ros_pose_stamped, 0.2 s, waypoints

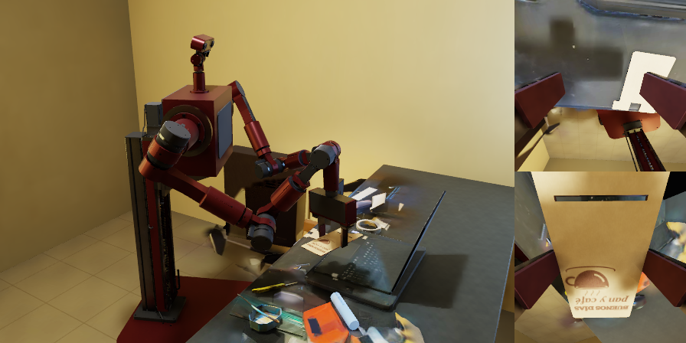R 532 -313 181, 9 -2 -100, 71 -70 8, 87. L 538 91 58, 2 -2 -100, -33 -94 1, 81. Base. Camera 478 -1604 867, -13 93 -34, 99 14 0
right_pose: {position: {x: 0.5318, y: -0.3132, z: 0.1810}, orientation: {x: 0.921, y: 0.386, z: 0.035, w: 0.027}}
right_gripper: {position: 0.0872}
left_pose: {position: {x: 0.5380, y: 0.0912, z: 0.0579}, orientation: {x: 0.985, y: -0.170, z: 0.012, w: 0.007}}
left_gripper: {position: 0.0805}
base: {forward: 0.0000, left: 0.0000, turn_left: 0.000}

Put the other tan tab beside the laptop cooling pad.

right_pose: {position: {x: 0.5319, y: -0.3131, z: 0.1812}, orientation: {x: 0.921, y: 0.386, z: 0.036, w: 0.027}}
right_gripper: {position: 0.0464}
left_pose: {position: {x: 0.5607, y: 0.1633, z: 0.0573}, orientation: {x: 0.995, y: -0.095, z: 0.014, w: 0.007}}
left_gripper: {position: 0.0801}
